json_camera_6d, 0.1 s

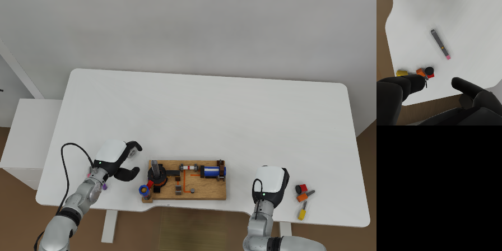R 262 184 1053, 40 12 91, -9 -98 17, 35, tips -10 86 193, -12 138 196, -17 98 120, -37 101 116, -58 103 121. L -173 114 1134, 50 11 86, 14 -99 4, 55, tips -6 68 202, -4 138 207, 5 92 124, 26 97 121, 46 101 126. Camera 1193, 0 -45 -89
{"right": {"position": [0.262, 0.184, 1.053], "rotation": [-0.913, 0.145, 0.380, -0.086, -0.982, 0.167], "gripper": 0.035, "thumb": [-0.010, 0.086, 0.193], "index": [-0.012, 0.138, 0.196], "middle": [-0.017, 0.098, 0.120], "ring": [-0.037, 0.101, 0.116], "little": [-0.058, 0.103, 0.121]}, "left": {"position": [-0.173, 0.114, 1.134], "rotation": [-0.856, -0.098, 0.508, 0.138, -0.990, 0.041], "gripper": 0.055, "thumb": [-0.006, 0.068, 0.202], "index": [-0.004, 0.138, 0.207], "middle": [0.005, 0.092, 0.124], "ring": [0.026, 0.097, 0.121], "little": [0.046, 0.101, 0.126]}}

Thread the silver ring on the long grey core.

{"right": {"position": [0.262, 0.184, 1.053], "rotation": [-0.914, 0.144, 0.380, -0.086, -0.982, 0.168], "gripper": 0.040, "thumb": [-0.011, 0.086, 0.193], "index": [-0.012, 0.138, 0.196], "middle": [-0.017, 0.098, 0.120], "ring": [-0.037, 0.101, 0.116], "little": [-0.058, 0.103, 0.121]}, "left": {"position": [-0.187, 0.110, 1.153], "rotation": [-0.926, -0.174, 0.334, 0.181, -0.983, -0.010], "gripper": 0.063, "thumb": [-0.006, 0.069, 0.202], "index": [-0.004, 0.138, 0.207], "middle": [0.005, 0.092, 0.124], "ring": [0.026, 0.097, 0.121], "little": [0.046, 0.101, 0.126]}}
